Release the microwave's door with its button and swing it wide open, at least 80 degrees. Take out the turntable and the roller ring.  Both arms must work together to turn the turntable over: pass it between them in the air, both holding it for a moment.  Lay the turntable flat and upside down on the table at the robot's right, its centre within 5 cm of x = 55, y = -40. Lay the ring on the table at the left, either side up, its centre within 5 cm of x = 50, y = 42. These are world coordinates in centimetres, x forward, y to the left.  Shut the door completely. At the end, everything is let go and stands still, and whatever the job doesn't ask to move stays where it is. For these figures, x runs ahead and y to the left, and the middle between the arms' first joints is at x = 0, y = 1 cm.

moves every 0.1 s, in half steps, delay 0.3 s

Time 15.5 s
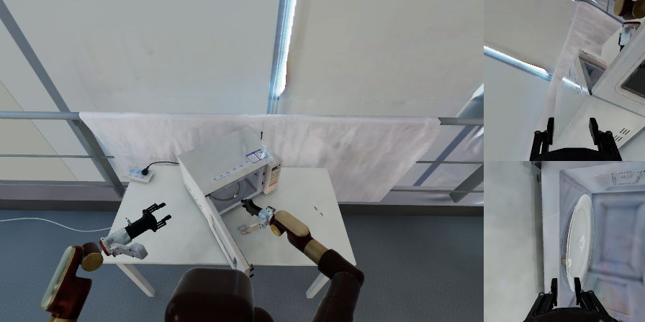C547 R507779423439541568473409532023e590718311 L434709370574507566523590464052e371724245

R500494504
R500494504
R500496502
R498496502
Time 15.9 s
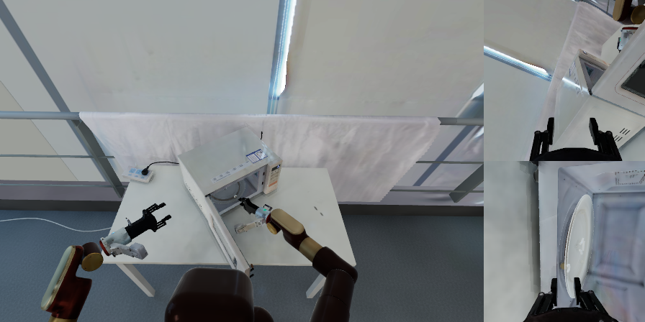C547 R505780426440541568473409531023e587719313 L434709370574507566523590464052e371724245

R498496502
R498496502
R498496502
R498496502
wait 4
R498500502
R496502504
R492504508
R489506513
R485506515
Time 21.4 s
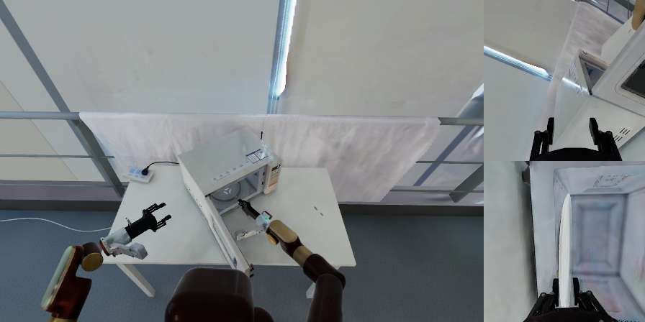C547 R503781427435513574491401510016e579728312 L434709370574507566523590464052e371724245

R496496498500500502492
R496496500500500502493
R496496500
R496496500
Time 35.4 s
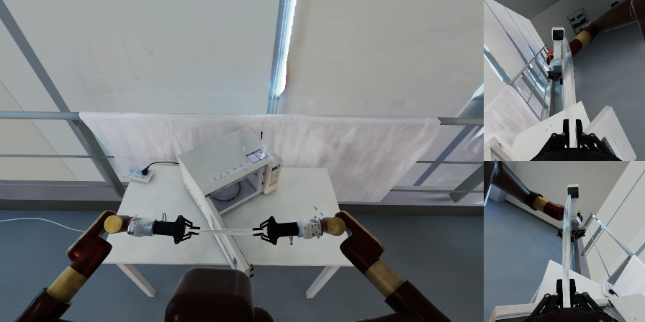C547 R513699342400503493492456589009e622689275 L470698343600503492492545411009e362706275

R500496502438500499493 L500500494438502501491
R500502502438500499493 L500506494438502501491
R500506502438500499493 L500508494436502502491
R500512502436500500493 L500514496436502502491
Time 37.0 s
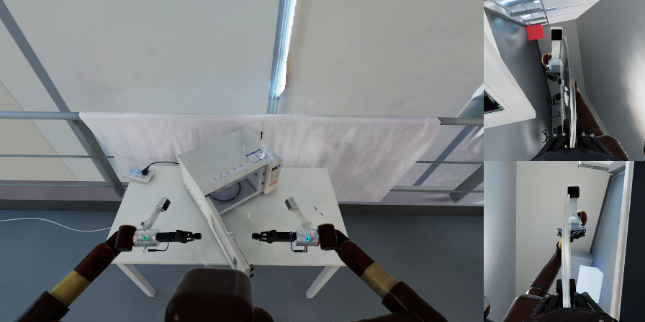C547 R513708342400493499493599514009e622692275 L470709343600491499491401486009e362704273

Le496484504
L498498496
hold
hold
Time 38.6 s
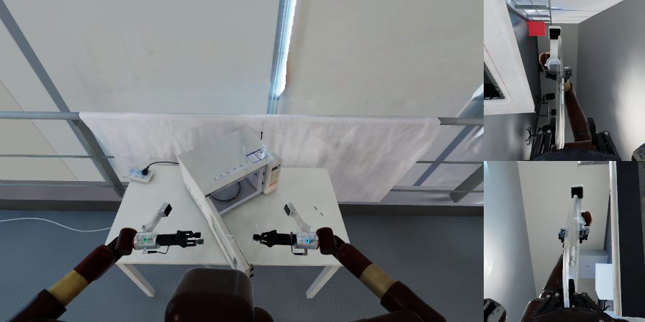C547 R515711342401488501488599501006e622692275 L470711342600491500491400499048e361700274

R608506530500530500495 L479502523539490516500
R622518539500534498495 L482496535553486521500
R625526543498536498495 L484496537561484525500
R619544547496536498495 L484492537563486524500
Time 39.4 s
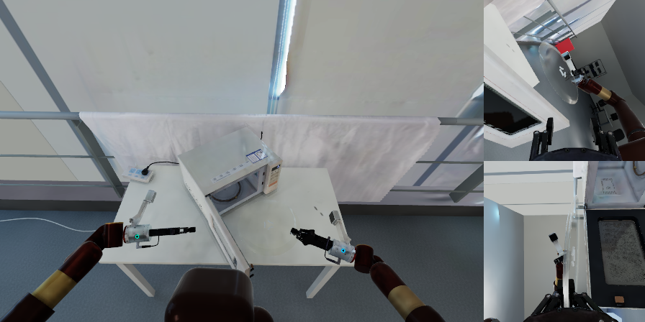C547 R554720355408491539492600503006e624685259 L462711352599510514516416447054e359694269

R583594545494532498495 L491494527562506533500
R583596545496532498495 L493492526562508533500
R581598546496530496495 L495492524562510533500
R583598543496530496495 L495494524562512533500
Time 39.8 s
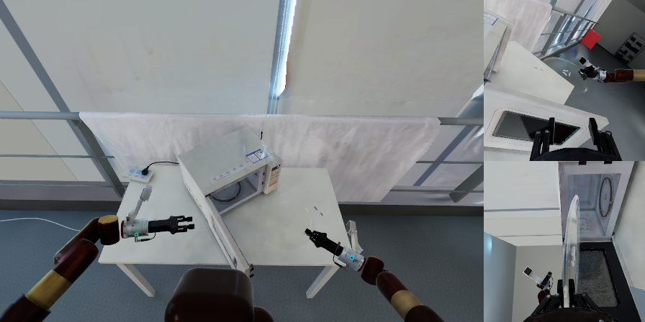C547 R573739364420497559497600501006e624687262 L460711358595523523531454417050e359692268

R583596545496532496495 L495494526562512533500
R572590540496528496495 L495494524558514533500
R562584533496524496495e482572507 L495494522556518535500
R543566524498522500495 L493494522556522535500
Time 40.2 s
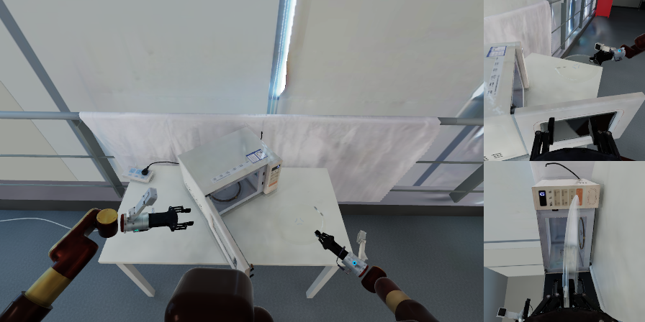C547 R590760373435502576501600498006e622695268 L458711364589534530530504405050e359692270

R533554512498520500495 L491496523554524537500
R512540505496512500495 L491498523552526537500
R502522504498508500495 L491494523550528537500
R498508502 L489496525550530539500
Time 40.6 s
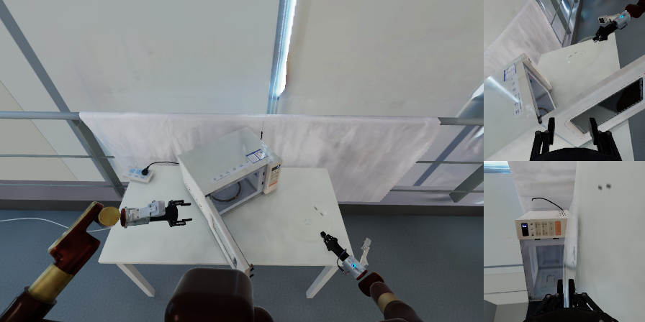C547 R601776379448507585504600494006e620707271 L456710369583544534510548413050e360694274

R498510500500504500495 L491496525550530541500e514520541
R498508498 L491496523546530539500e514516537
R498504498e497514484 L491496521544528538500
Re497516482 L491498517532520526500
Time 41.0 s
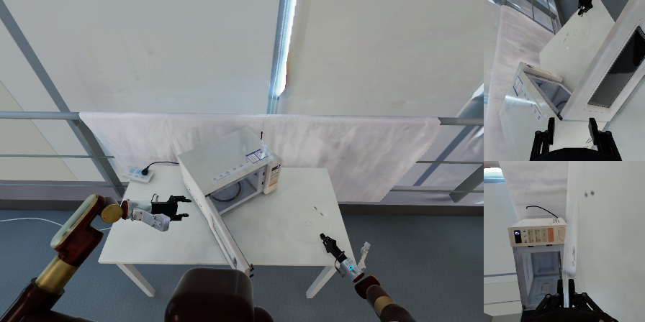C547 R602780379453508588504600493006e619710270 L454710374576554536475575438050e362696280

R502504496 L496500508519514517500
R500504496 L498504506509506510500
R500504498
R500504498 L500504500
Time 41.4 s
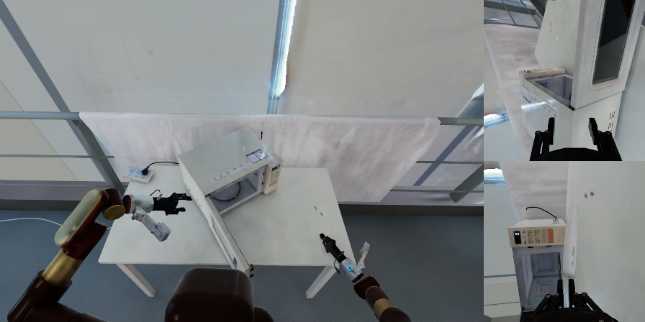C547 R602781379453508588505600493006e618712267 L452709377569561539449579466050e364698285

L498504500
L498504500
L498504500
L498504500
L498504500
L498504500
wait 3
R498502500498500500509
hold
R498496502498500498514
R500488504496500498507
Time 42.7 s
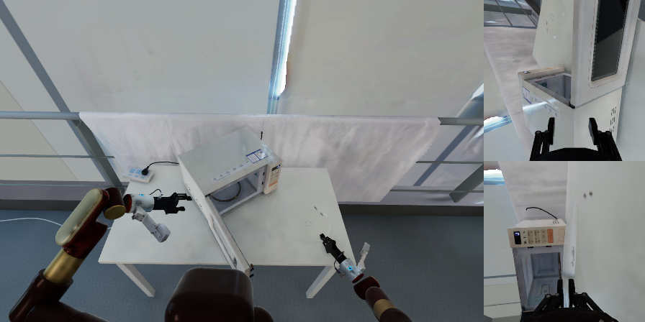C547 R602781379453509588504600492007e618712267 L452710377568562539446579469050e364698286

R504488506492500496511e507488480
R504490504488500493506e509482475
R506492502483502491510
R504496502479502487506
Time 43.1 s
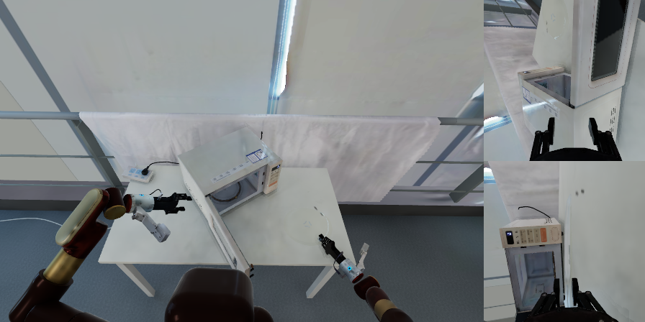C547 R601784379453515587507599487017e619711266 L452710377568562539446579469050e364698286

R504494504479502487509
R502492504479500489506
R502496502479500489509
R502498502479500489506
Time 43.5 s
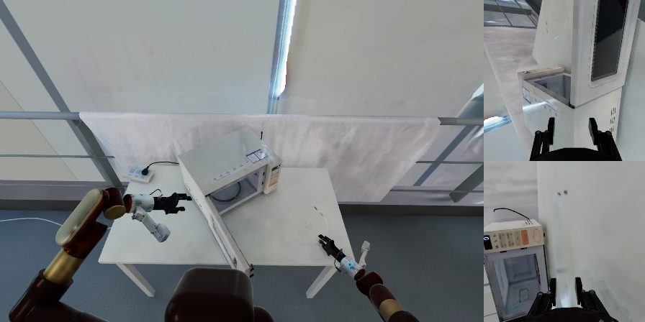C547 R602786378455533583516594471028e621706262 L452710377568562539446579469050e364698286

R500496504479500489509
R496496506479502489506
R496494506481502491508
R496492504484500493505
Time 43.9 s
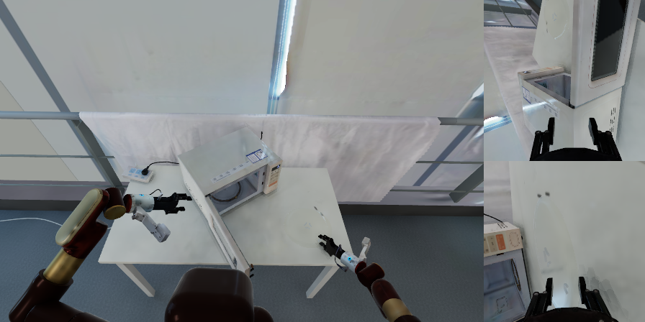C547 R603789376460553575525585454038e621705258 L452710377568562539446579469050e364698286

R498492502488500493506
R500494500490500495500
R504494494494500498500e491520488
R505494490498500500500
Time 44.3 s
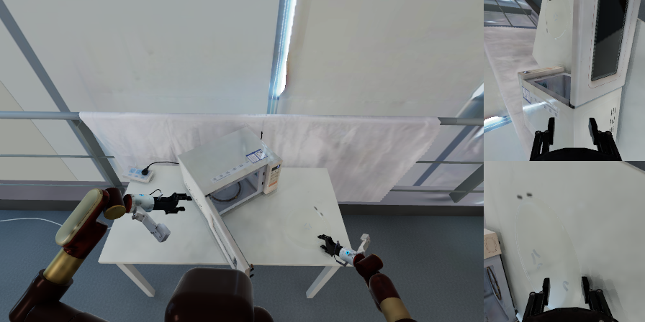C547 R604791375465568565532574440046e620709256 L452710377568562539446579469050e364698286

R505488486
R505482484500500500500e497506476
R507462488e490518470
R504444492500502502500
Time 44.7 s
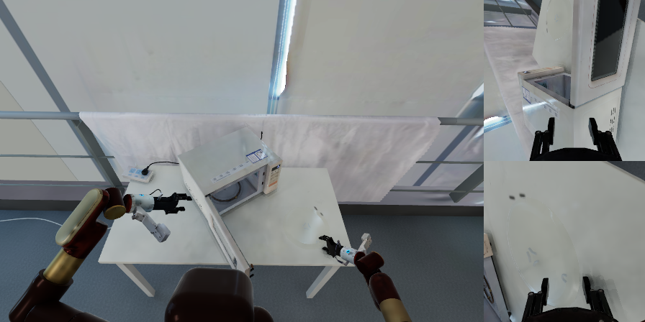C547 R605791373467572561534570437049e619712254 L452710377568562539446579469050e364698286

R490434503
R473430512502500502500
R434442536e461574510
R403448561508500504500
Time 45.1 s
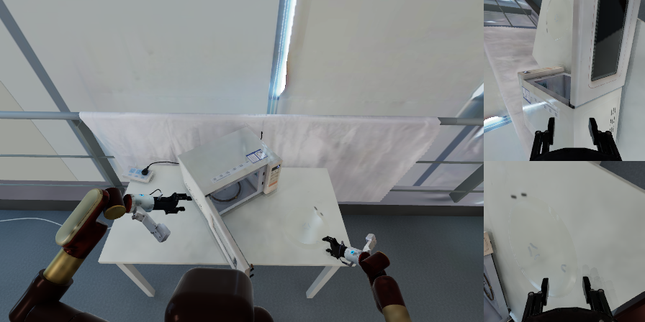C547 R607785369468574559535567435049e617715250 L452710377568562539446579469050e364698286

R374466571506498502493
R360474574504498500493e452568569
R352478576504496502491e432582582
R344470585506496506494
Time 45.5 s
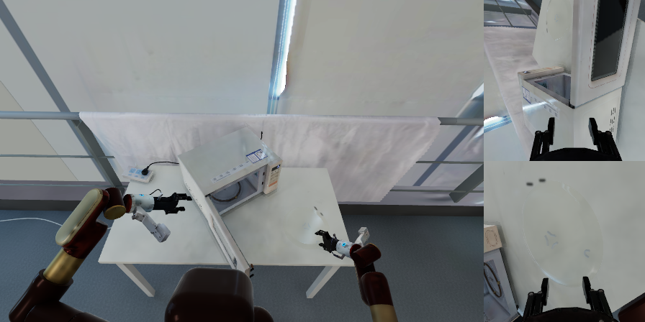C547 R595778374469575558535566433049e610727252 L452710377568562539446579469050e364698286

R350472582504498504492
R350472580504498504495
R350474578504496504493e421532597
R352476576504496504495e419522597
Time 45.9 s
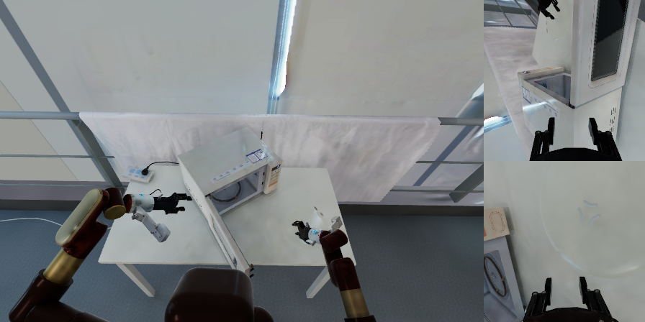C547 R568778387470576557536564433039e599739267 L452710377568562539446579469050e364698286

R350476576502498504492
R352478574502498502495
R350476574502496502493
R352478574502496502495
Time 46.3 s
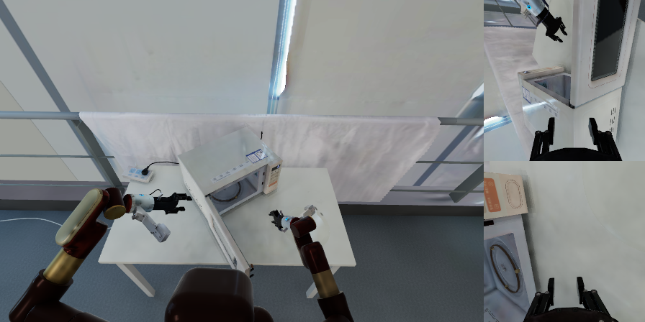C547 R541777401470577557537564433031e585744285 L452710377568562539446579469050e364698286

R362480574502498502493
R370484569502498502495
R405498559
R439510549e461462546
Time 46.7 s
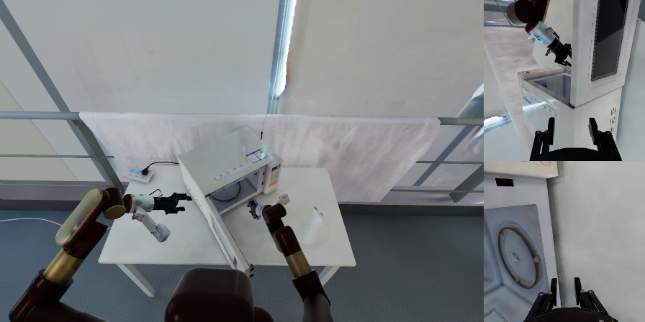C547 R513776415470577556538564433023e568742302 L452710377568562539446579469050e364698286

R472514536e486470531
R487506525
R493496516
R494492508
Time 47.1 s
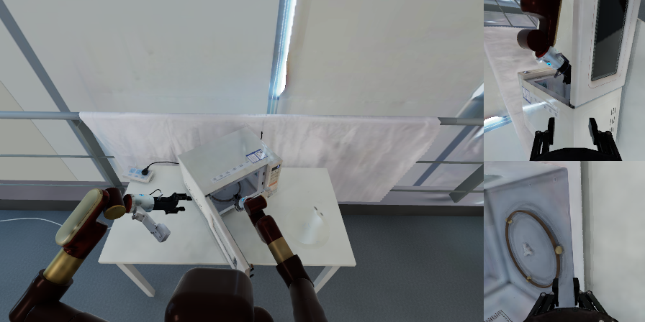C547 R497779424469577555538564433019e556736312 L452710377568562539446579469050e364698286

R494488506
R494488504
R494488504
R494490506
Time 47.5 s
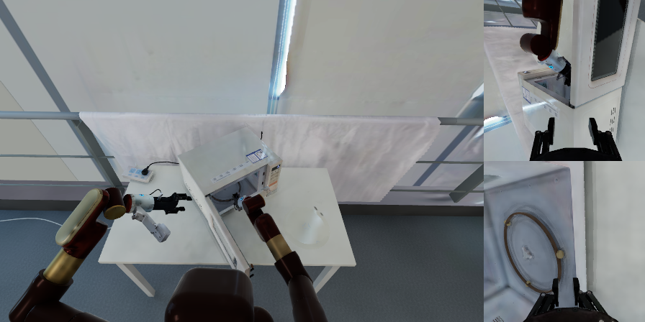C547 R496780426469577555538563433019e555734314 L452710377568562539446579469050e364698286

R496490504
R496490504
R496490504
R496492504
R496492504
R496492504
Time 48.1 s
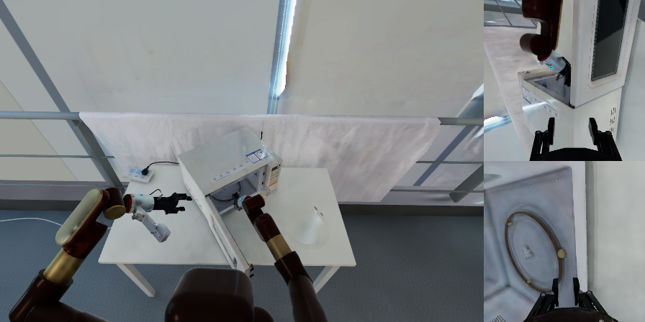C547 R496780426469577556538564433019e555734314 L452710377568562539446579469050e364698286

R496492504
R496490504
R498492504
R498494504
R498494504
R498494502
R498494502
R498496502
R498496502
R498496502
R498496502
R498496502
R500496502
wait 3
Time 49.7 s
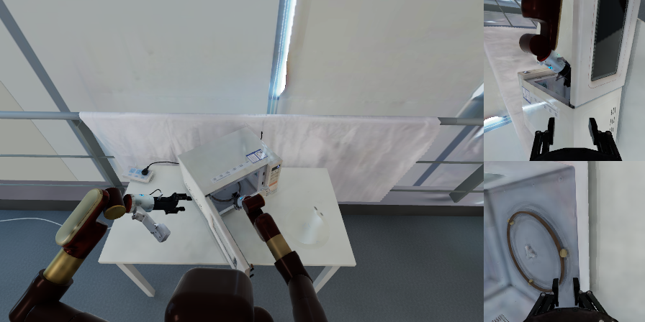C547 R495779427469577556538564433019e554734314 L452710377568562539446579469050e364698286

R496506508
R495514516
R491522519
R491522521
R491520517
R493516514e495478516
R495514510e499480516
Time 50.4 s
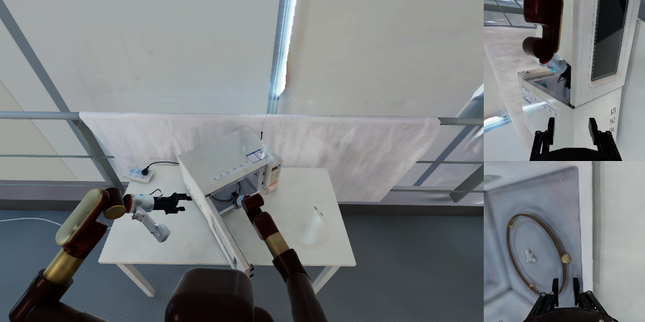C547 R494782430468576556537565434019e552732316 L452710377568562539446579469050e364698286

R505514512
R505514510
R498514504
R498514502498500500494
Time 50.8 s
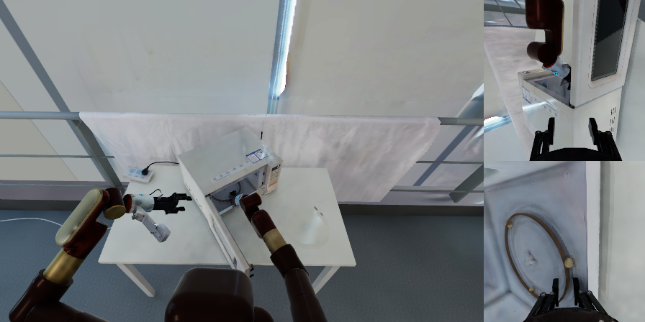C547 R492784433468576557537565434019e550729319 L452710377568562539446579469050e364698286

R500516500498500498494
R502516496498500498493
R502516496
R502516496498500500489e508492506
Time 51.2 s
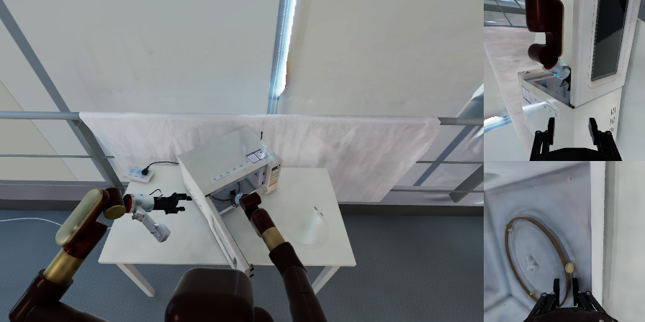C547 R492785435468576557537565434015e549727320 L452710377568562539446579469050e364698286

R502516494498500500491e510492505
R510510497498500496495
R512510497498500496495
R514502493498502496495
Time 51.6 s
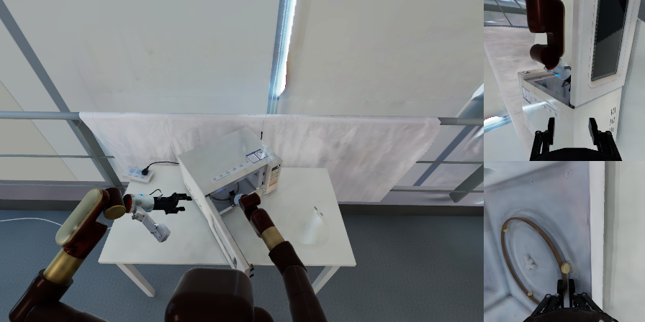C547 R491786435467575557536566434006e549726320 L452710377568562539446579469050e364698286

R513494487
R515478483
R517464479
R515468483
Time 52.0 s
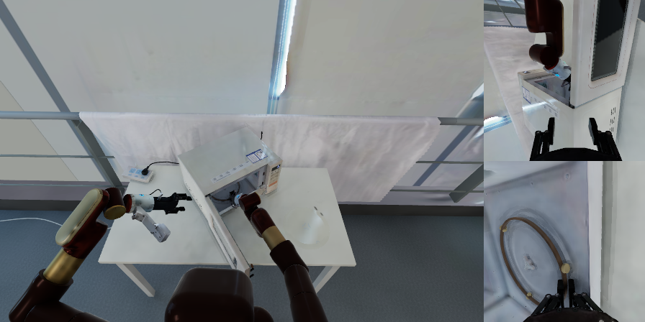C547 R492786434468576556537564433006e550726321 L452710377568562539446579469050e364698286

R511478487
R508494492
R506500498
R504504500
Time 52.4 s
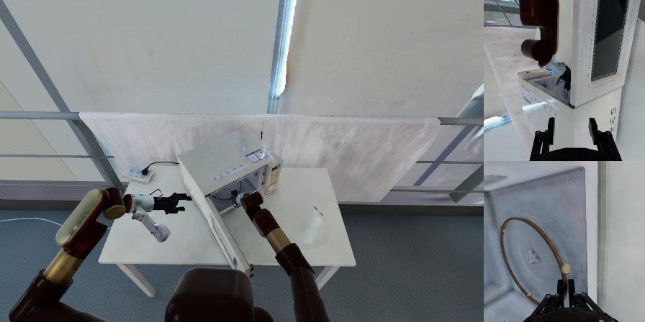C547 R494780431469577556538564433006e556728319 L452710377568562539446579469050e364698286

R504502500
R504502500
hold
hold
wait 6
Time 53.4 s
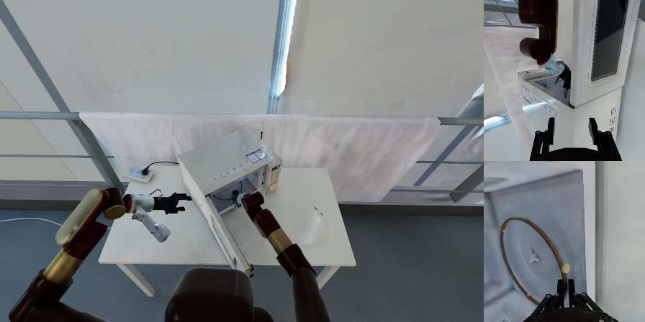C547 R495779430469577556538564433006e558729318 L452710377568562539446579469050e364698286

R509496485
R519492473
R541482442
R555474417502502502495
R569472400
R570474392
R572470392e581528411 L506502502
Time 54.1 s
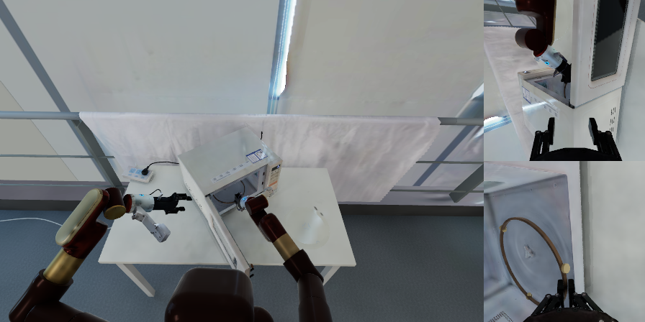C547 R501776422469577556537564433006e565733313 L452710377568562539446579469050e364698286

R572468392502502500495e577518410 L512502503502500500500e498490502
R563458400502504502495 L526504505504500502500e503492510
R555450407502504500495 L532506506
R538426428506504502495 L552508507506500502500
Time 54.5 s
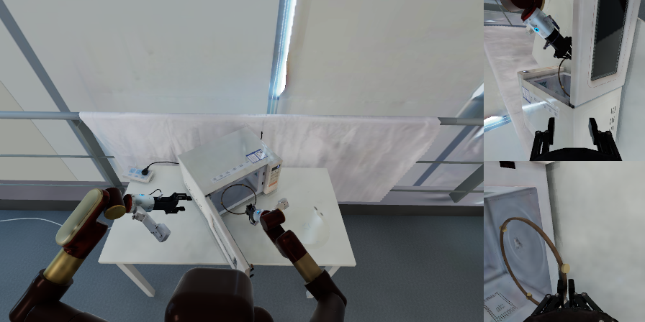C547 R515769401469576557536565433006e583738297 L453710378568562539447579469050e364698287

R525412443508506504495 L561510511506500504500
R508390462510506503495 L573512510506502506494
R496376472512506503495 L575512512508502506494
R481378489514506505495e529442550 L575512510508502504493
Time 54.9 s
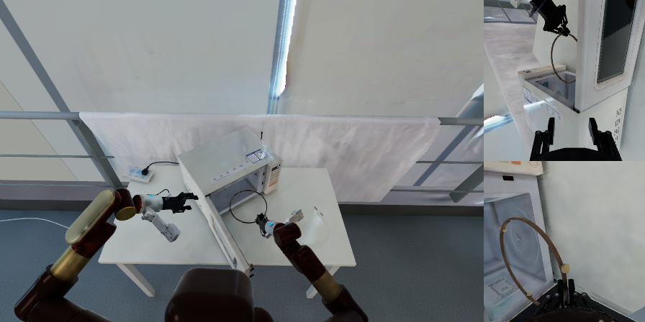C547 R524757384470574560532567433006e595737286 L460712380566562542445578471050e366699290

R474392497512506503495e538416562 L573512512508500504500
R468422508510506499495 L569514512506500504495
R461438516510504499495 L565516510504502502500
R465462512506502500495 L551520517504502502495
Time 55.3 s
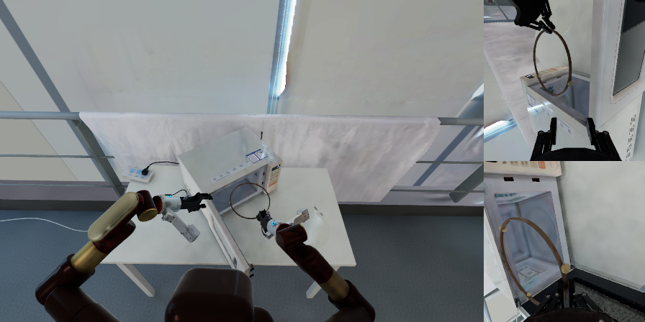C547 R523736379471570565526572435006e599730290 L473715383563562546442578475043e372702300

R474474509 L543522520
R486488505 L535524520500500500495
R494494504 L531524518
L521518515
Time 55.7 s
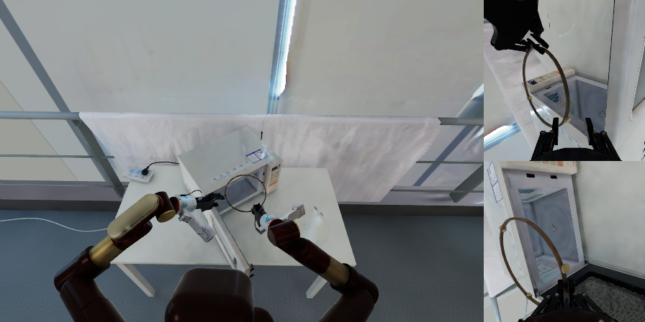C547 R517726380473567569524574437006e601719300 L485719387562562548441577478038e378705307

L515514509
Re506488504 L508504506
Re506488504 L506502500
R502498502
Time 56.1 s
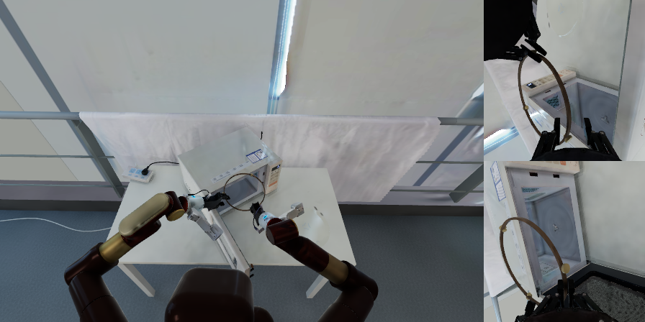C547 R516725381473567570524575438006e600718302 L490723390562562548441577477034e382706311

hold
hold
hold
hold
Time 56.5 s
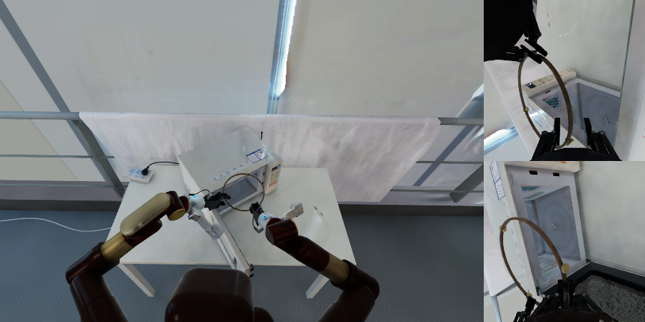C547 R515725381473567569524575438006e601716302 L490723390562562548441577477034e383707311

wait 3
L502500502500500500480
L504498502500500500480
L502498504500500500472
L500498504500500500483
L498498502500500500493
L498498502500500500494
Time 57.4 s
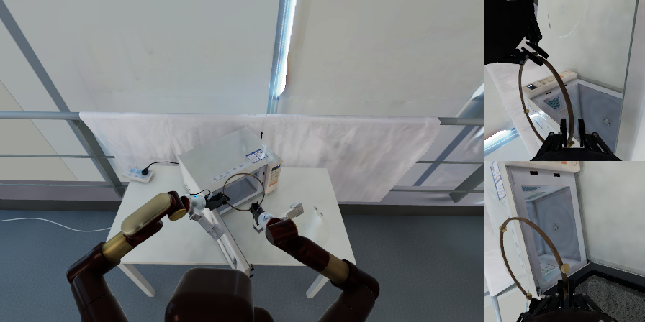C547 R515725381473566570524575438006e601716302 L491723390563562548441577478012e383707312

L498498502500500500494
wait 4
R500500500500500500514
hold
hold
R500500500500500500492
R500500500500500500490
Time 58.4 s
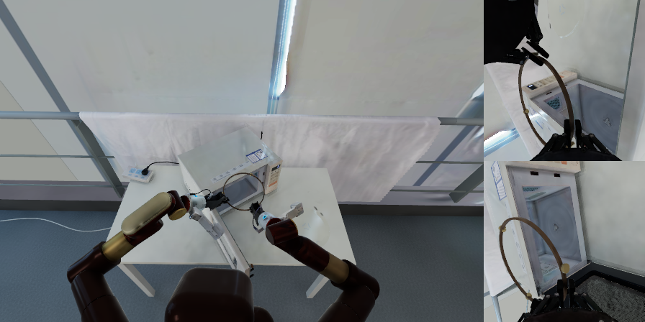C547 R515725381473566570524575438011e601716302 L491723391563562548441578478007e383707312

R500500500500500500493
hold
hold
hold
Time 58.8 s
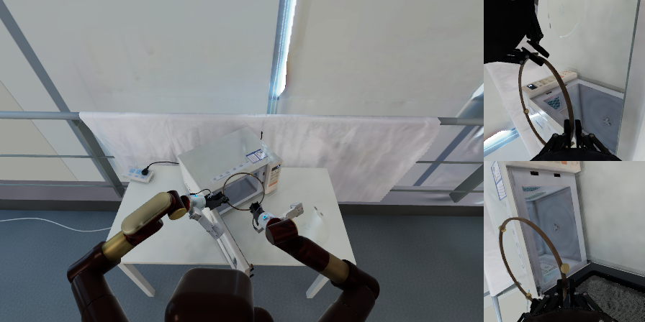C547 R515725381473566570524575438007e601716302 L491723391563562548441577478007e383707312

hold
R500500500500500500515
R500500500500500500515
R500500500500500500511
hold
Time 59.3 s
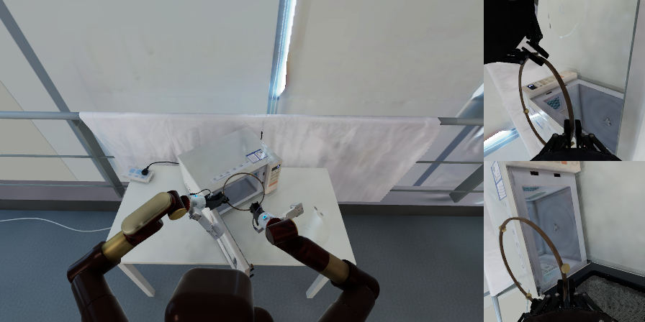C547 R515725381473566570524575438008e601716302 L491723390563562548441577478007e383707312

hold
hold
hold
R502498498502500500514
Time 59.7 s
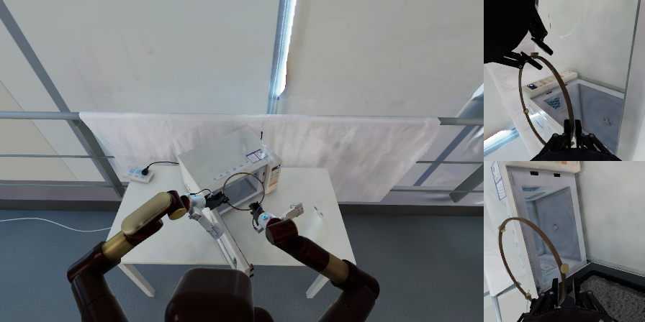C547 R515725381473566570524575438021e601716302 L491723391563562548441578478007e383707312

R502498496504500500514
R504494492506498500515 L494500498
R505492488508496500508 L488498495498498500494
R517490487512496497505 L473494489494494498494
R527492488514498495500 L461492484492492496494
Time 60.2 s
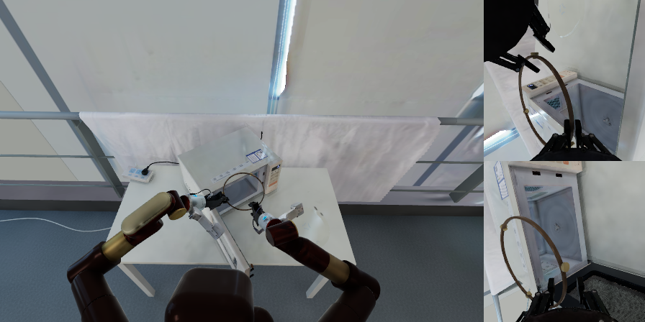C547 R516725380473565571524576440034e602716301 L491723391563562548441577478007e383707312

R556498501514502493500 L439486479490490497494
R579500512516504491500 L426484474486488497494
R610506526515508487505 L410484473486486495494
R626512533515510487505e541494404 L402488471488484495494
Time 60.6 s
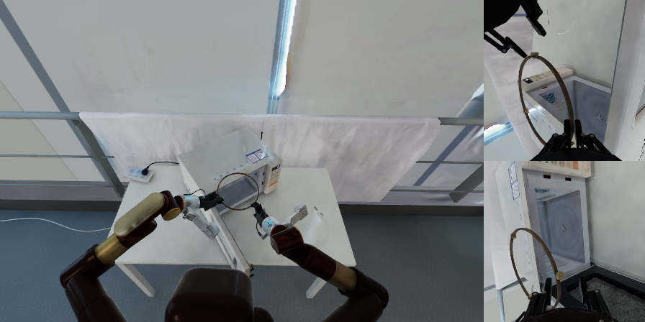C547 R519722379472559576527581448040e607716294 L484722389561563548443577471007e379705308

R638514538515512485506e533494402 L392500472490484499494
R638522536511512487500 L388504470494484498494
R632522535511512487505 L380514471496484498494
R630518535513512485500e516472435 L374522469498484500494
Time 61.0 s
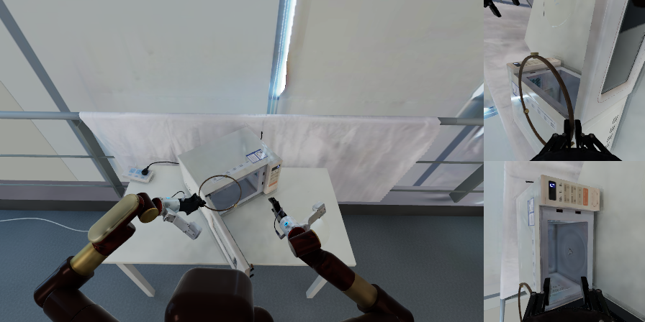C547 R540720385480549585532585458044e616712278 L465719383558566548449575458007e369701295

R593520521507508490500e502506456 L370528469498482500494
R563522513502508496500 L368530469498482500494
R526514505 L370536469498482502494
R510504501e488536495 L372544469496482502494
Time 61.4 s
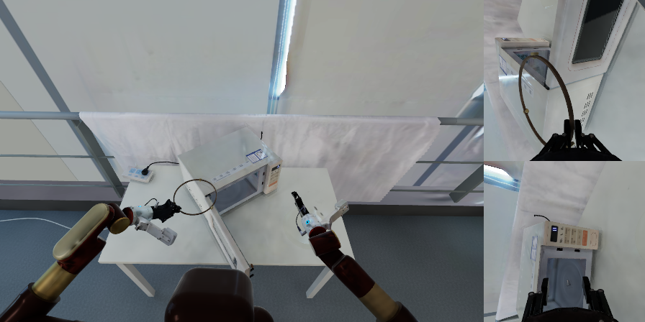C547 R564721392489541591537586465049e621706265 L440722378553566553456575451007e360692273

Re482550495 L386560472496484500494
L396574476498484498494
L415596477496486500494
Re482538499 L423610478496488500494
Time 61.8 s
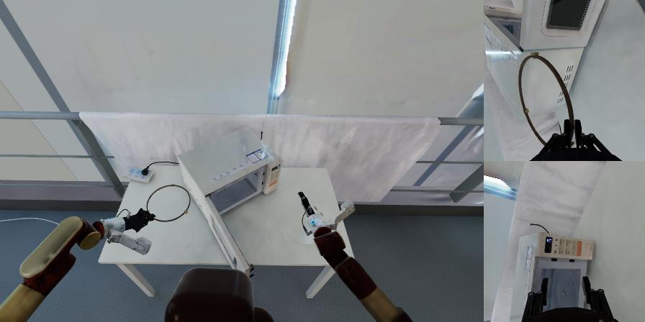C547 R570723393492541591538585465049e619710262 L414728373546566560462575447007e359678253

Re478548499 L439624479496490498494
L443634479496488498494
L451638481496490498494e492516537
Re486526499 L449640481496490498494e490526543
